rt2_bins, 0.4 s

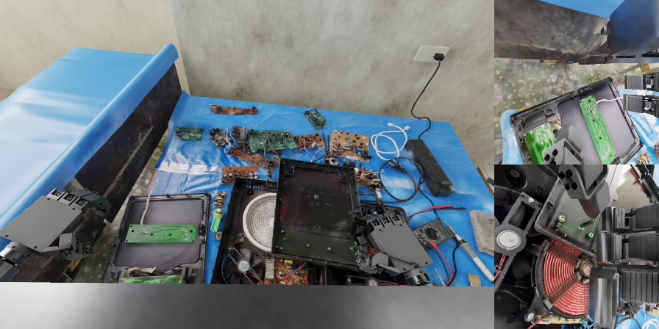R 301 -313 119, 15 33 -93, -96 29 -6, 0, tips -62 -84 119, -58 -90 114, -31 -92 92, -6 -90 64. L 295 414 213, -5 0 -100, 98 18 -5, 78, tips -58 69 138, -74 156 130, -52 182 130, -11 105 32. Base. Camera 59 0 790, 62 1 -78, 1 -100 -1

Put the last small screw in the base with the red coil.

0 113 119 128 128 128 128 255 128 128 128 128 128 128 128 128 128 128 128 128 128 128 128 128 128 128 101 128 128 128 128 128 128 128 128 128 128 128 128 128 128 128
